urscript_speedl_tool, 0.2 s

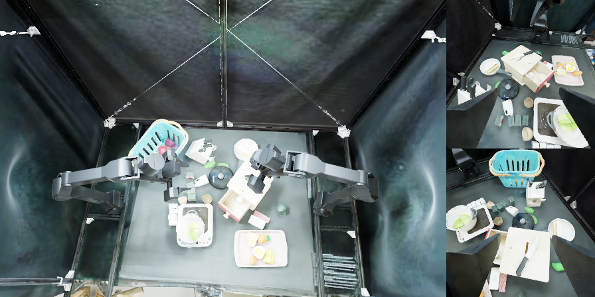R 94 1059 382, -60 76 27, 48 6 88, 71. L -148 1050 345, 78 62 10, 13 -1 -99, 86. Camera 1340, -1 92 40, 100 1 0

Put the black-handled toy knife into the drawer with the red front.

speedl(in_tool([-0.159, -0.008, 0.070, -0.52, -0.56, 0.76]), a=5) # right
rq_move(137) # right
speedl(in_tool([0.000, 0.000, 0.000, 0.00, 0.00, 0.00]), a=5) # left
rq_move(0) # left
